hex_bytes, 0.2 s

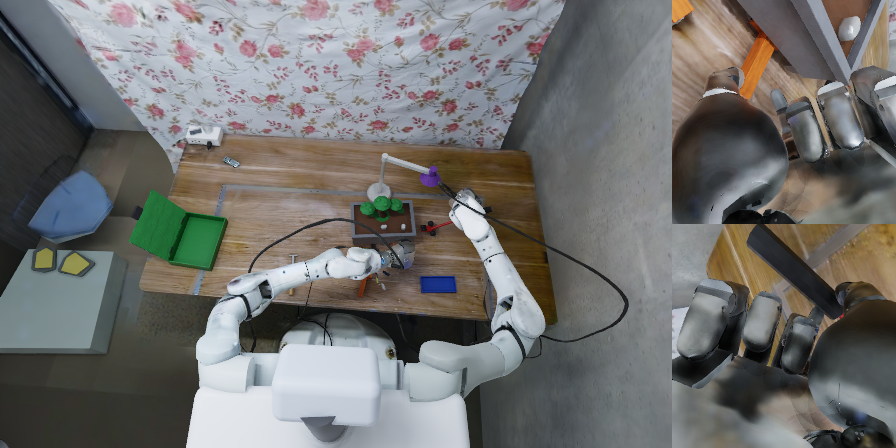R 455 1287 684, 34 94 -9, -1 -9 -100, 18, tips 32 -144 243, 32 -172 242, 29 -143 144, 51 -139 138, 63 -148 117. L 206 1349 567, -5 77 64, 98 -8 17, 36, tips -46 146 230, -44 193 230, -14 157 133, 6 159 130, 24 168 117. Camera 1392, -1 89 46, 100 1 0

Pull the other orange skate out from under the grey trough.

7EC7DC83D7F67E685FFFF8008008008008008008008008008008008008008008007FF7F080580A803801A08800800800800800800800800800800800800800800800
